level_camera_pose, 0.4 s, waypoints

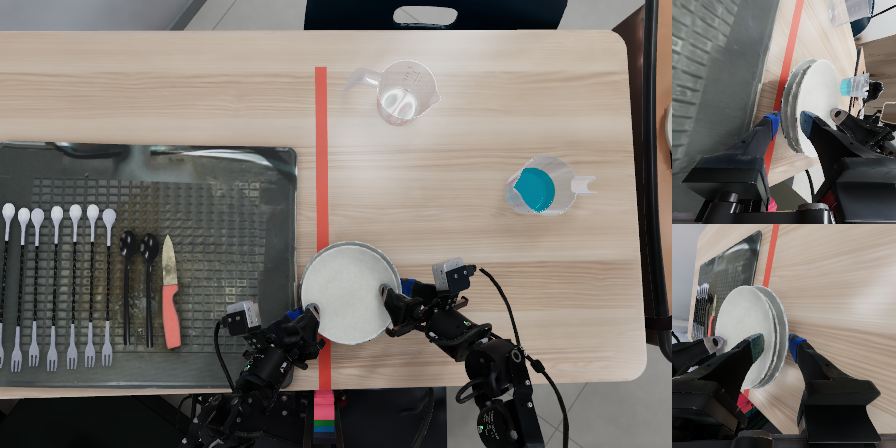R 118 801 -35, -59 64 49, 79 57 22, 29. L -11 801 -72, 45 63 63, 69 -70 20, 25. Camera 857, 4 100 7, 100 -4 0
R529700241441564549579557522029 L497700232545563563569430520025

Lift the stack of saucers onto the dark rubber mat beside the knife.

R497699247428562530568558544000 L469699229524562575560430539000
